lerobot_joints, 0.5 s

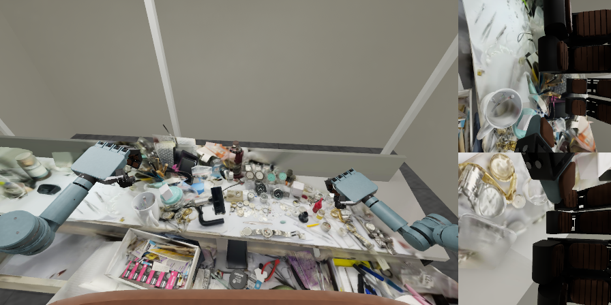R joints 150 -46 -27 44 -100 -55 -1, 569 -440 54, 18 -17 -97, -98 1 -19, 0, tips -71 -89 88, -68 -97 102, -41 -91 86, -14 -82 62, 5 -92 53. L joints -160 -38 8 117 43 -59 78, 508 330 251, 25 3 -97, 96 11 25, 35, tips -73 78 104, -75 121 111, -53 135 111, -12 83 62, 8 92 53. Torso joints 247. Base. Camera 57 0 698, 78 1 -63, 1 -100 -1
{"right_j1.pos": 149.9, "right_j2.pos": -46.2, "right_j3.pos": -27.3, "right_j4.pos": 44.1, "right_j5.pos": -100.3, "right_j6.pos": -54.8, "right_j7.pos": -0.5, "right_grip.pos": 0, "right_thumb_x.pos": -70.5, "right_thumb_y.pos": -89.2, "right_thumb_z.pos": 87.9, "right_index_x.pos": -68.0, "right_index_y.pos": -96.6, "right_index_z.pos": 101.8, "right_middle_x.pos": -40.7, "right_middle_y.pos": -91.5, "right_middle_z.pos": 86.2, "right_ring_x.pos": -14.1, "right_ring_y.pos": -81.6, "right_ring_z.pos": 61.9, "right_little_x.pos": 5.4, "right_little_y.pos": -91.8, "right_little_z.pos": 52.7, "left_j1.pos": -159.7, "left_j2.pos": -38.1, "left_j3.pos": 7.5, "left_j4.pos": 117.0, "left_j5.pos": 43.2, "left_j6.pos": -59.2, "left_j7.pos": 78.3, "left_grip.pos": 24, "left_thumb_x.pos": -72.6, "left_thumb_y.pos": 78.1, "left_thumb_z.pos": 104.3, "left_index_x.pos": -74.5, "left_index_y.pos": 121.0, "left_index_z.pos": 110.6, "left_middle_x.pos": -52.7, "left_middle_y.pos": 134.8, "left_middle_z.pos": 110.6, "left_ring_x.pos": -12.1, "left_ring_y.pos": 82.7, "left_ring_z.pos": 61.6, "left_little_x.pos": 8.3, "left_little_y.pos": 91.6, "left_little_z.pos": 52.7, "t1.pos": 247.3, "forward.pos": 0.0, "left.pos": 0.0, "turn_left.pos": 0.0}

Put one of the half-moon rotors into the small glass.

{"right_j1.pos": 148.6, "right_j2.pos": -47.7, "right_j3.pos": -22.6, "right_j4.pos": 40.5, "right_j5.pos": -105.8, "right_j6.pos": -52.7, "right_j7.pos": 2.9, "right_grip.pos": 0, "right_thumb_x.pos": -70.5, "right_thumb_y.pos": -89.2, "right_thumb_z.pos": 87.9, "right_index_x.pos": -68.2, "right_index_y.pos": -97.2, "right_index_z.pos": 102.2, "right_middle_x.pos": -40.7, "right_middle_y.pos": -91.4, "right_middle_z.pos": 86.1, "right_ring_x.pos": -14.1, "right_ring_y.pos": -81.4, "right_ring_z.pos": 61.5, "right_little_x.pos": 5.4, "right_little_y.pos": -91.8, "right_little_z.pos": 52.7, "left_j1.pos": -159.7, "left_j2.pos": -38.1, "left_j3.pos": 7.5, "left_j4.pos": 117.0, "left_j5.pos": 43.2, "left_j6.pos": -59.2, "left_j7.pos": 78.3, "left_grip.pos": 25, "left_thumb_x.pos": -72.5, "left_thumb_y.pos": 78.2, "left_thumb_z.pos": 104.2, "left_index_x.pos": -74.5, "left_index_y.pos": 121.0, "left_index_z.pos": 110.6, "left_middle_x.pos": -52.5, "left_middle_y.pos": 134.5, "left_middle_z.pos": 110.6, "left_ring_x.pos": -12.1, "left_ring_y.pos": 82.9, "left_ring_z.pos": 62.0, "left_little_x.pos": 8.3, "left_little_y.pos": 91.6, "left_little_z.pos": 52.7, "t1.pos": 247.3, "forward.pos": 0.0, "left.pos": 0.0, "turn_left.pos": 0.0}
